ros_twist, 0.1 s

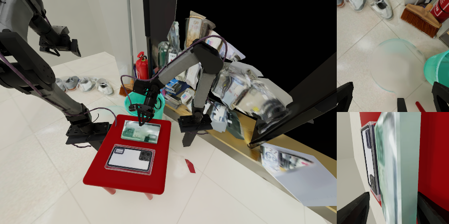R -57 14 424, -77 37 -52, 49 -18 -85, 51. L 274 361 620, 49 2 -87, 1 -100 -2, 90. Camera -385 -27 892, 63 -16 -76, -16 -98 8

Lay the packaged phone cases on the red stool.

right_twist: {linear: {x: 0.106, y: -0.036, z: 0.020}, angular: {x: -0.02, y: -0.04, z: 0.03}}
right_gripper: {position: 0.052}
left_twist: {linear: {x: 0.000, y: 0.000, z: 0.000}, angular: {x: 0.00, y: 0.00, z: 0.00}}
left_gripper: {position: 0.090}
